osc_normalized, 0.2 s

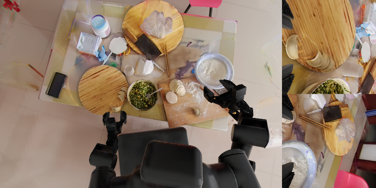R 372 -331 258, 78 21 -58, 26 -97 0, 82. L 295 226 70, 75 -3 -67, -5 -100 -1, 69. Camera 221 68 1149, 15 -2 -99, -13 -99 0

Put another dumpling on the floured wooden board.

[0.000, 0.000, 0.000, 0.000, 0.000, 0.000, -1.00, 0.031, -0.002, -0.071, 0.000, 0.000, 0.000, -0.69]
